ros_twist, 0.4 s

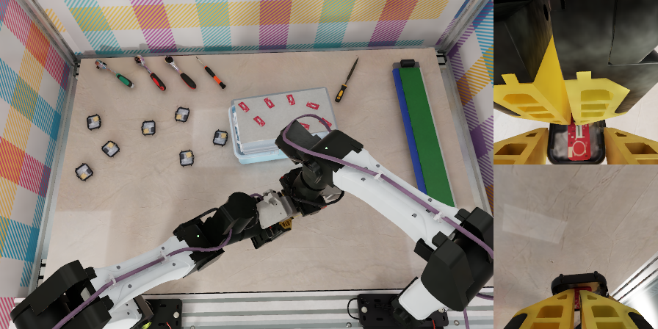R 223 -54 121, -19 25 -95, -92 -39 8, 3. L 211 -33 113, 33 -78 -53, -92 -39 1, 37. Camera 28 38 902, 36 1 -93, -2 -100 -2

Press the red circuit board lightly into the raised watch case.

right_twist: {linear: {x: 0.017, y: -0.043, z: 0.037}, angular: {x: 0.35, y: -0.19, z: 0.86}}
right_gripper: {position: 0.002}
left_twist: {linear: {x: 0.001, y: 0.000, z: 0.002}, angular: {x: 0.00, y: -0.01, z: 0.00}}
left_gripper: {position: 0.000}
